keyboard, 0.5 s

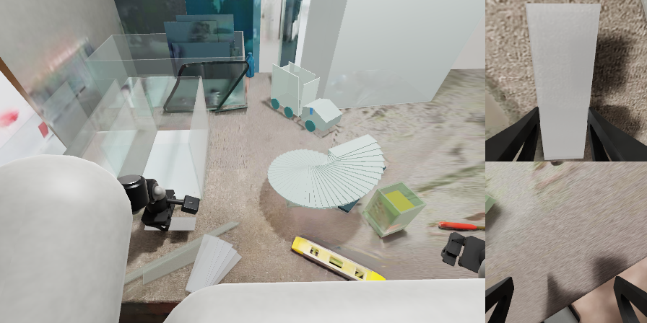R 495 552 211, 22 91 35, 85 0 -53, 89. L -237 628 367, 0 100 0, -2 0 -100, 42. Base. Camera 650, -1 71 70, 100 2 0

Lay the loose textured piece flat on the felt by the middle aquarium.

L> d1 f7 s1 x14
